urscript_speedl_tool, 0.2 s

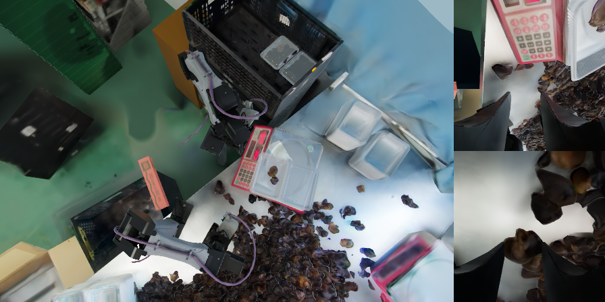R -48 994 -135, 8 95 29, 86 8 -50, 40. L 40 863 210, 34 91 -24, 75 -42 -52, 32. Camera 1058, 0 97 23, 100 0 0

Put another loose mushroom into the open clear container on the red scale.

speedl(in_tool([0.038, 0.001, -0.120, 0.00, 0.00, -0.02]), a=5) # right
rq_move(143) # right
speedl(in_tool([0.000, 0.000, 0.000, 0.00, 0.00, 0.00]), a=5) # left
rq_move(161) # left
